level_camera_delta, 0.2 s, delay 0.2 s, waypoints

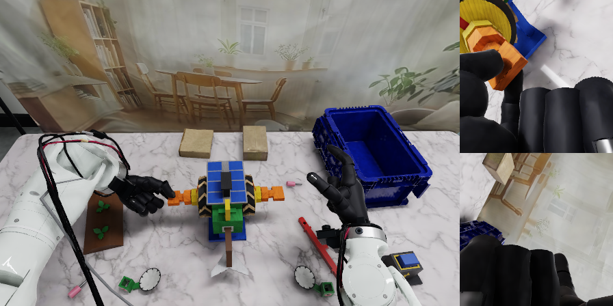R 186 488 391, -79 -20 58, -55 -19 -82, 91, tips -62 -92 199, -52 -220 200, -30 -137 94, -13 -136 82, 2 -128 80. L -141 605 410, 99 -1 -11, 1 100 0, 13, tips -27 158 181, -17 165 176, -29 139 86, -18 136 76, 1 130 70. Camera 715, 0 73 68, 100 0 0

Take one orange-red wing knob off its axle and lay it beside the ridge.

L499500500500499500499
